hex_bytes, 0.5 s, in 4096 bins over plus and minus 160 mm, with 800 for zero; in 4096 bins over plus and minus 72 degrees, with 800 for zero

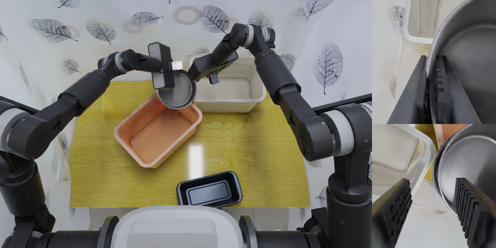R 44 837 482, -28 95 13, -86 -18 -48, 36. L -51 864 522, 39 83 39, 13 37 -92, 5. Camera 1182, -1 94 34, 100 2 0

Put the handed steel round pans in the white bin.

7AE84AAA080B7C98128EF800800800800800800FFF
